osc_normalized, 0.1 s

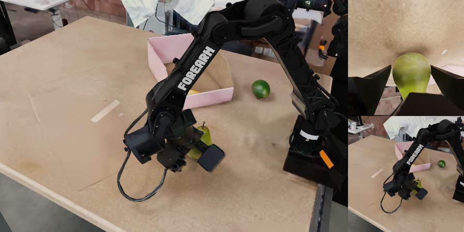R 247 110 30, -4 -61 -79, 95 -26 16, 79. Camera 37 638 579, 37 -69 -63, -87 -49 3

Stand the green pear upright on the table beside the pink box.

[-0.001, 0.005, 0.009, -0.008, 0.006, 0.001, -1.00]
